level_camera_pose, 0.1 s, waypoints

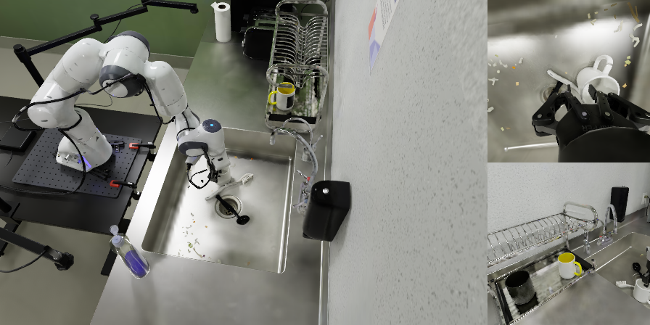R -120 1276 813, 0 100 0, 32 0 95, 48. Camera 1194, 0 82 57, 100 0 0
R470819453500600500532500595048

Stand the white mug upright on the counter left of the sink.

R470819453500600500532500595008
